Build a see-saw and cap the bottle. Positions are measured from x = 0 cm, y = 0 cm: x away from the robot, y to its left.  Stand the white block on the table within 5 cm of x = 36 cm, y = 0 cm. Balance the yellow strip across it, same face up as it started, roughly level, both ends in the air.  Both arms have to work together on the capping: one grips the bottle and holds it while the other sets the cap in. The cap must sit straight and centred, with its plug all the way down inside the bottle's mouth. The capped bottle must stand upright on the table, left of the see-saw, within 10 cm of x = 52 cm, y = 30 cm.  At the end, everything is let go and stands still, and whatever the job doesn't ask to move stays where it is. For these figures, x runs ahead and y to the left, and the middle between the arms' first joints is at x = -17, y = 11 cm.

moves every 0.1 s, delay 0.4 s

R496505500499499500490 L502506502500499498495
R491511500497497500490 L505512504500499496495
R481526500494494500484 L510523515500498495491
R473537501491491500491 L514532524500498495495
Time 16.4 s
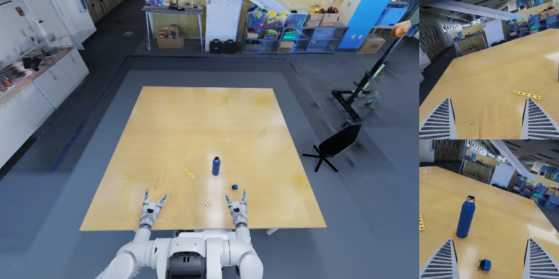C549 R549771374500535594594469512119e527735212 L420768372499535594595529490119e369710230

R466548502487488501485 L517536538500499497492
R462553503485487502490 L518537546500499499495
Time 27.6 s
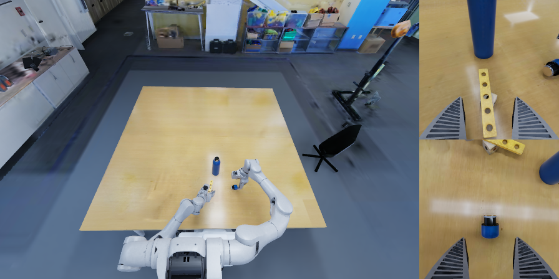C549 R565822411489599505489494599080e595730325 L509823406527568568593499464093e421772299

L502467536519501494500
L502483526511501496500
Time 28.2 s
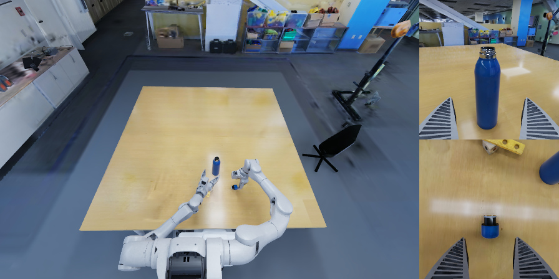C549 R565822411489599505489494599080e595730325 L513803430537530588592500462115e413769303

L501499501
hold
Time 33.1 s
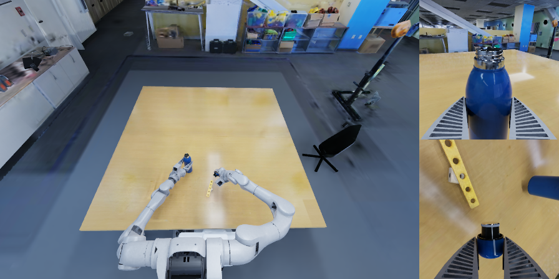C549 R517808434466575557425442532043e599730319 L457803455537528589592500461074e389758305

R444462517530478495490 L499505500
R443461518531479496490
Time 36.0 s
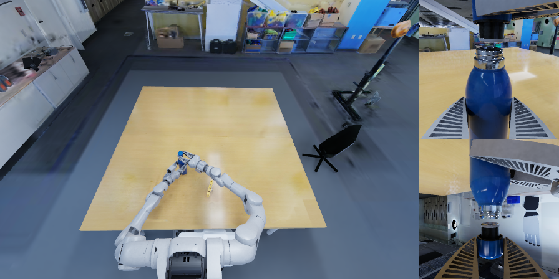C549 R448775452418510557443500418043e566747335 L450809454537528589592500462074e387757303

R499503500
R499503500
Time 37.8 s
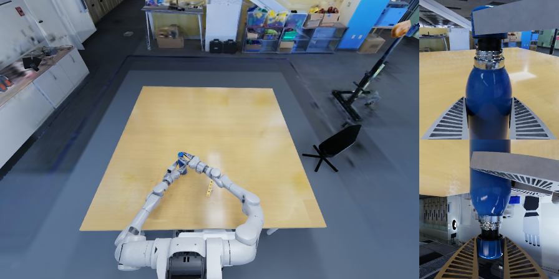C549 R447779453418510557443499418043e563749335 L450809454537528589592500462074e387757303

R500509500
R500509500
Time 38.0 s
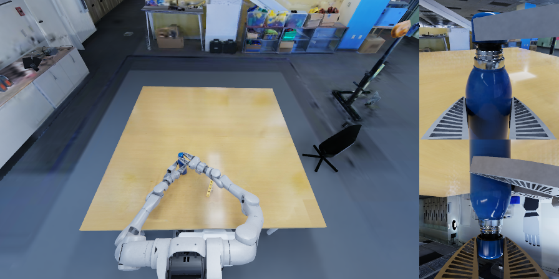C549 R447781453418510557443499418043e562750335 L450809454537528589592500462074e387757303

R500509500
R500509500
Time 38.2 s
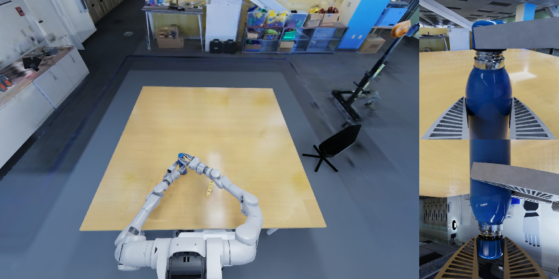C549 R447783453418510557443499418043e561750335 L450809454537528589592500462074e387757303

R500507500
R500506500
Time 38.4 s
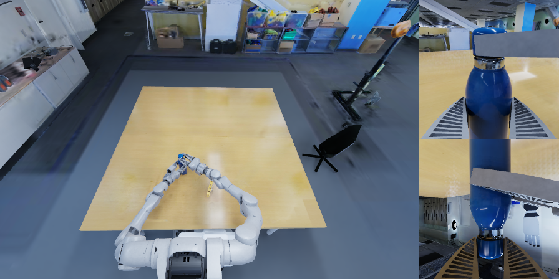C549 R447784453418510557443499418043e559751334 L450809454537528589592500462074e387757303

R500504500
R500503500
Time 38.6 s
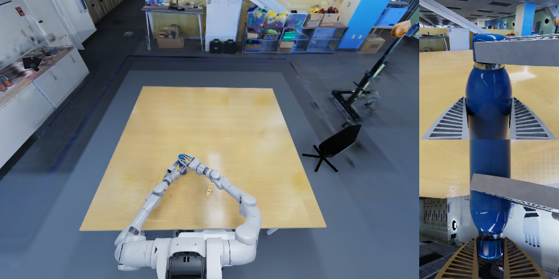C549 R447786453418510557443499418043e558752334 L450809454537528589592500462074e387757303

hold
hold
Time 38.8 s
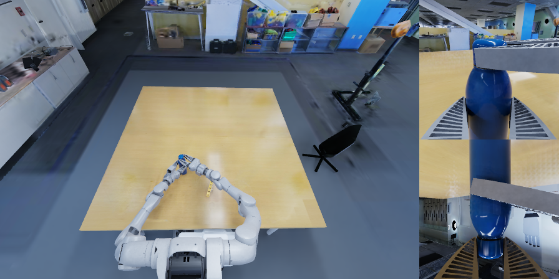C549 R447787453418510557443499418043e558752334 L450809454537528589592500462074e387757303

hold
hold
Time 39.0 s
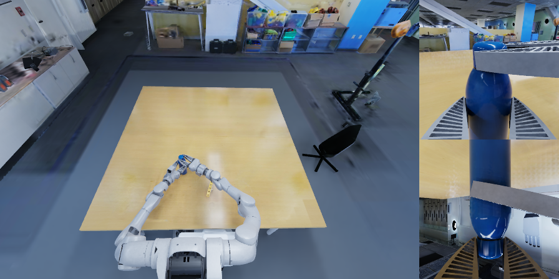C549 R447788453418509557443499418043e557752334 L450809454537528589592500462074e387757303

hold
R500501500500500501532 L500500500500500500531
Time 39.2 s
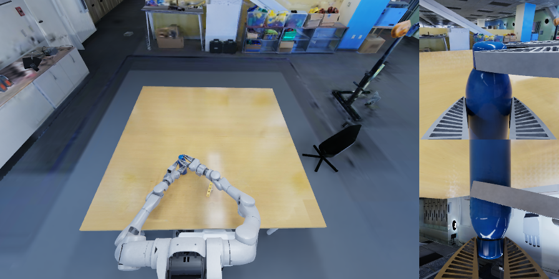C549 R447788453418509557443499418043e557752334 L450809454537528589592500462074e387757303

R500501500500500501532 L500500500500500500531
R500500500499500500523 L500500500500500500525
R500497501 L500500500500500500505
R502498503
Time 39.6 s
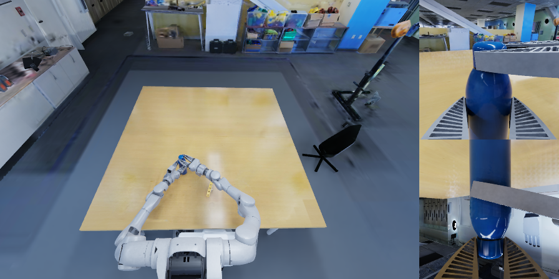C549 R447788453418509557443499418051e557753334 L450809454537528589592500462079e387757303

R501499503
R501499502
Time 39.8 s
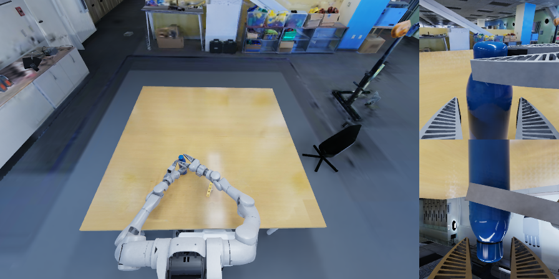C549 R447789452418510556444499417072e557753334 L450809454537528589592500462102e387757303

R502497498 L499498496
R505497496 L497497491
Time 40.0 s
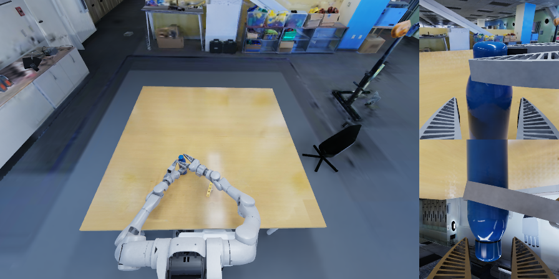C549 R447788452418510556443499418072e557752334 L450809454537528589592500462103e387757303

R513497493 L491493482
R518498489 L488492475
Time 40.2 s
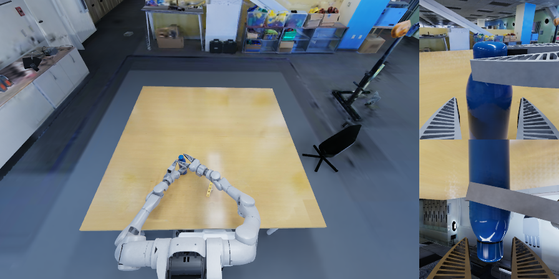C549 R447789453418510556443499418072e557752334 L450809454537528589592500462103e387757303

R523499485 L486491469
R525500483 L485491465
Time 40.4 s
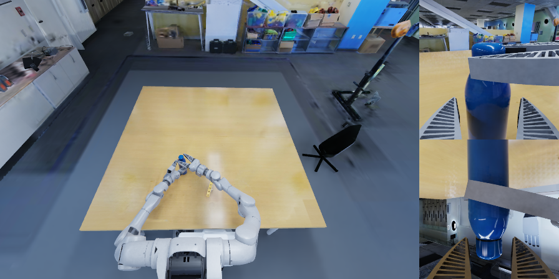C549 R448787452418509556443499418072e559752333 L450808453537527589592500461103e386757302

R523501484 L486492466
R520502485 L489494469
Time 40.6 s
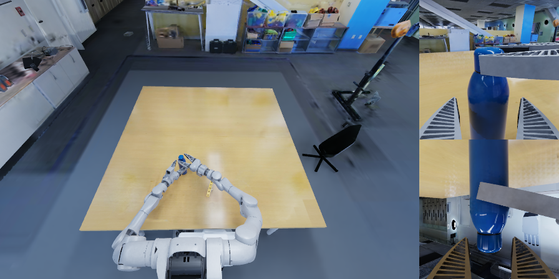C549 R451785450418509556443499418072e563752332 L448805449537527589592500462103e383756297

R515503489 L492497478
R510504492 L495500485
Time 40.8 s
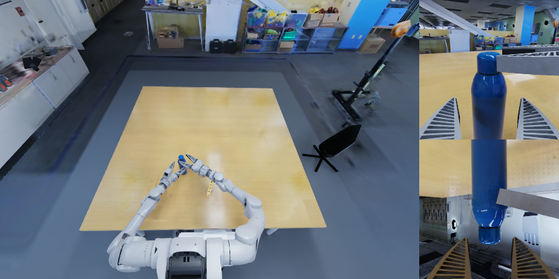C549 R455784447418509556443499418072e569751330 L445802443537527589592500462103e380754292

R505505495 L497501493
R502506497 L499500497
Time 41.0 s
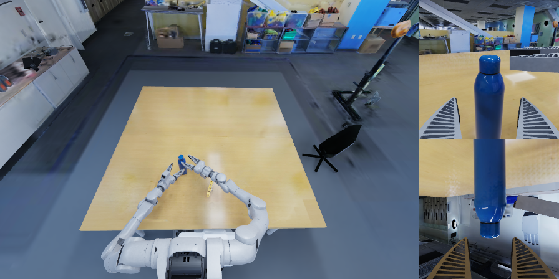C549 R459783445418509556443499418072e573750328 L443800437537527589592500462103e377752287

R501506498
R500505498
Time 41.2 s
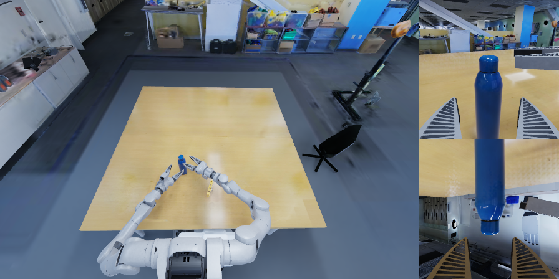C549 R461782444418509556443499418072e576749327 L442800434537527589592500461103e375751284

R500505498
R500506498
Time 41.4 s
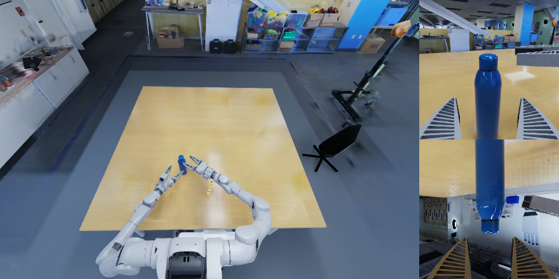C549 R462782443418509556443499418072e576749327 L442800433537528589592500461103e375751283

R500504498
R500502499
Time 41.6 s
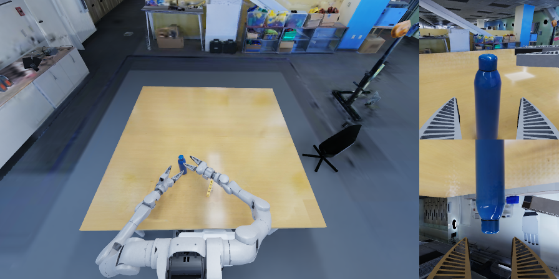C549 R462782443418509556443499418072e576749327 L442800433537528589592500461103e375751283

hold
hold
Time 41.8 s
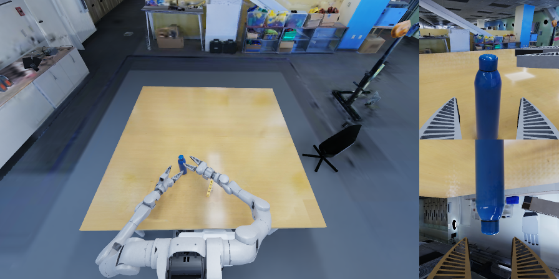C549 R461783443418509556443499418072e576749327 L442800433537528589592500461103e375750283

hold
hold
